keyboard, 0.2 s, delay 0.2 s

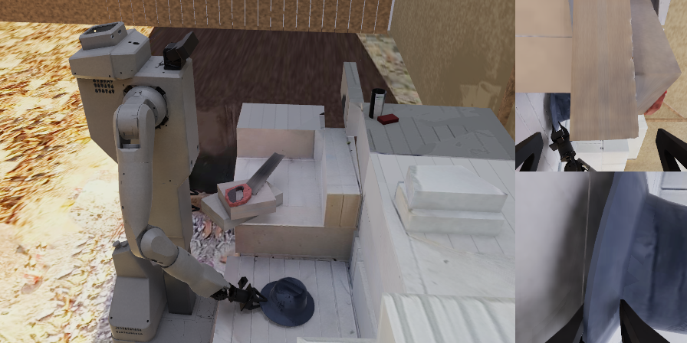R 25 1568 1296, 87 48 11, 47 -88 11, 25. L -300 1385 1763, 96 -3 -27, -2 -100 3, 90. Camera 1608, 0 56 83, 100 0 0

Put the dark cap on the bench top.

R> a19 r3 s2
